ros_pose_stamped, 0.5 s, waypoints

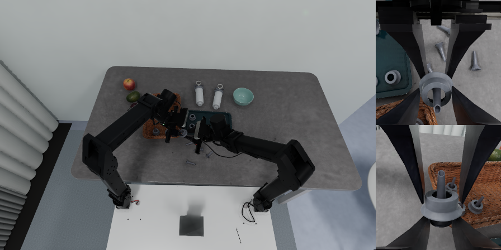R 271 33 154, 24 87 -43, 97 -19 16, 21. L 272 55 181, 3 -50 -87, -97 19 -15, 31. Camera -185 22 953, 54 0 -84, 2 -100 1
right_pose: {position: {x: 0.2713, y: 0.0334, z: 0.1540}, orientation: {x: -0.627, y: -0.568, z: -0.452, w: 0.284}}
right_gripper: {position: 0.0206}
left_pose: {position: {x: 0.2717, y: 0.0551, z: 0.1811}, orientation: {x: 0.598, y: -0.758, z: 0.213, w: 0.148}}
left_gripper: {position: 0.0313}

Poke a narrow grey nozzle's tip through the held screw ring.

right_pose: {position: {x: 0.2720, y: 0.0332, z: 0.1541}, orientation: {x: -0.629, y: -0.566, z: -0.451, w: 0.284}}
right_gripper: {position: 0.0000}
left_pose: {position: {x: 0.2719, y: 0.0549, z: 0.1814}, orientation: {x: 0.598, y: -0.759, z: 0.212, w: 0.147}}
left_gripper: {position: 0.0463}
